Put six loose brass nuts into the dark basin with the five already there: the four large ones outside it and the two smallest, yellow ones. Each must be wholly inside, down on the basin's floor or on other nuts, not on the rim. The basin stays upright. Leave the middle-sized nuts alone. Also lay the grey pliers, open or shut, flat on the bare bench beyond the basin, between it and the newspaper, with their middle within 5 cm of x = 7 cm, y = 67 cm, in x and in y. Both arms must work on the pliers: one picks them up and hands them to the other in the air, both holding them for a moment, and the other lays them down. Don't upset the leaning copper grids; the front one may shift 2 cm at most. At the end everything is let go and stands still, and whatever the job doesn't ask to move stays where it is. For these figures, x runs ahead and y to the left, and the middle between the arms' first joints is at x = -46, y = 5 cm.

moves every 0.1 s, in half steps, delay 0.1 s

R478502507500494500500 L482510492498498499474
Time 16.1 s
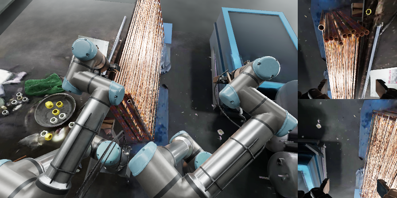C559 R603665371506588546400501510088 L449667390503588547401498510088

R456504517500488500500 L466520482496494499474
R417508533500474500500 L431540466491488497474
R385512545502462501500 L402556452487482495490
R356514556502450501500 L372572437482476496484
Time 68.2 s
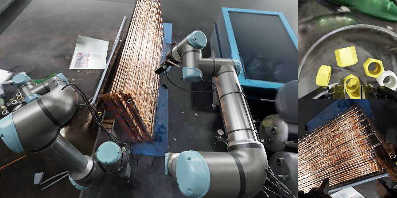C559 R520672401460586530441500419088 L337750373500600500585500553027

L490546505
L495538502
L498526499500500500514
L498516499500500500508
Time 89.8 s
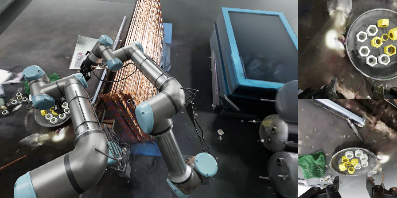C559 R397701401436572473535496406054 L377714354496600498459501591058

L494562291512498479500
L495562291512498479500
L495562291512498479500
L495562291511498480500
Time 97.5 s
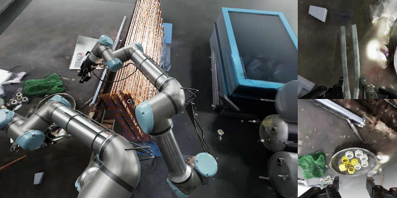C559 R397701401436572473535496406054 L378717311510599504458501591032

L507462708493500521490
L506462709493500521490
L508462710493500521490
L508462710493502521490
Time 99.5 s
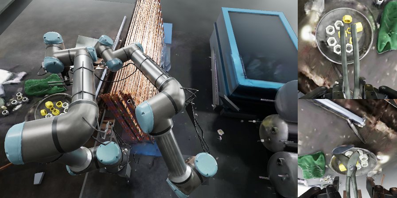C559 R397701401436572473535496406054 L380702394484598493459500591032

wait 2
R490512499
R480522495
R470536490
R460546486503502499500
R463544485
R465540486
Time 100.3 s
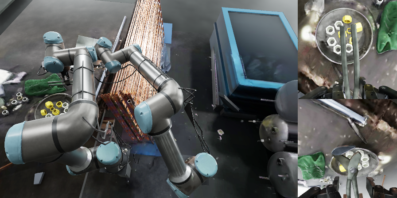C559 R394704400436572473535497406054 L380702394484598493459500591032

R472534488
R478528490
R486520493498500499460
R491514495498500499460
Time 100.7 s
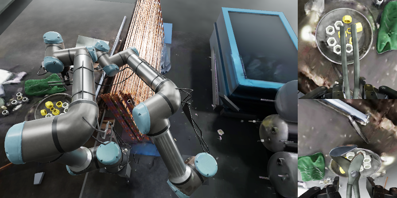C559 R390708399436572474534497406054 L380702394484598493459500591032

R495508496500500500460
R497504497
R497502497500500500460
R499502497500500500473
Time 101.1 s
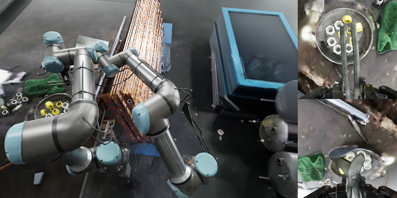C559 R390709399436572474534497406027 L380702394484598493459500591032

R498502499500500500476
R498502499500500500476
R498502499500500500476
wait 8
L503500499498500499534
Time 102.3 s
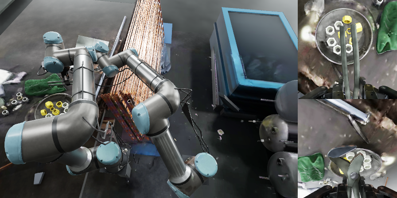C559 R390709398436572474534497406024 L380702394484598493459500591032

L503500499498500499534
L503500499498500499534
L503500499498500499534
L502500501500500500531
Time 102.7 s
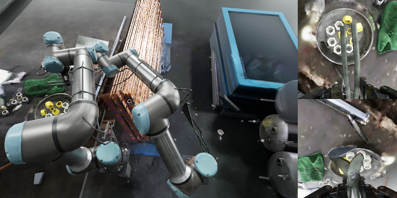C559 R389710398436572474534497406024 L380702393484598492459500591043

L501500503500500500515
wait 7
L502480501
L506462502
L499424496
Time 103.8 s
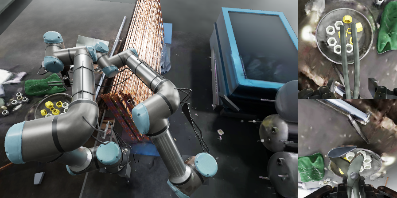C559 R389710398436572474534497406024 L380702394484598492459501591066

L493392489
R497512514499510496490 L461384466
R493524525499522491490 L430386440
R488544547496544482490 L411408427
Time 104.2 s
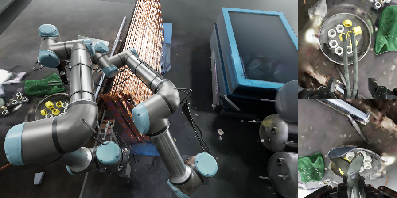C559 R389710399436572475533496406024 L379691393484598492459501591066

R485560562494560475490 L404428423
R481572574493574470490 L416450431
R481574580495584466490 L431464442
R481578580493588464490 L452478460
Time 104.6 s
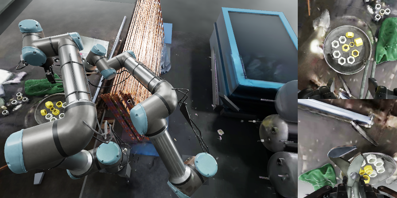C559 R388716405439578487511492401024 L368682384484598492459501591066

R482578578493590464490 L470486475
R483580574493592464490 L484492486
R484582571493592464490 L492496493
R486590565493592464490 L496498494
